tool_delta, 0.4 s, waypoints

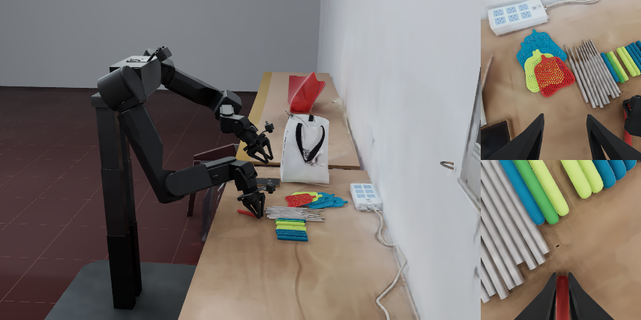R 69 802 1620, 34 91 -23, -58 1 -82, 13. L 107 648 1791, 63 71 -31, -43 0 -90, 45. Camera 821, 0 34 94, 100 0 0

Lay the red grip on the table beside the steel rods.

R498500502499499499496 L501500500501500499501
